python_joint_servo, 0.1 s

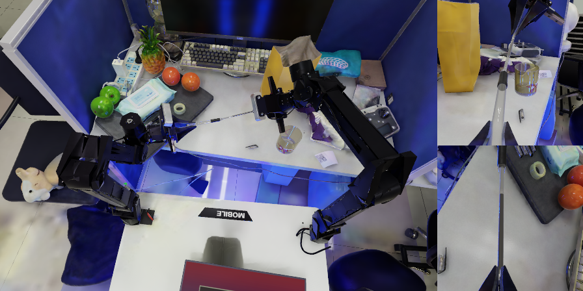R joints 22 90 82 -51 -35 -89, 323 -72 222, 16 69 -71, 82 30 48, 2. L joints -2 83 18 67 69 1, 273 134 179, 32 -95 1, -95 -32 0, 8. Camera -176 14 894, 47 3 -88, 9 -100 1
right.servo_j([0.385, 1.564, 1.426, -0.883, -0.615, -1.547])
right.gripper.move(0.002)
left.servo_j([-0.037, 1.453, 0.307, 1.171, 1.210, 0.011])
left.gripper.move(0.008)

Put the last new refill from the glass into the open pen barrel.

right.servo_j([0.370, 1.567, 1.430, -0.889, -0.586, -1.553])
right.gripper.move(0.000)
left.servo_j([-0.036, 1.452, 0.304, 1.164, 1.195, 0.010])
left.gripper.move(0.000)
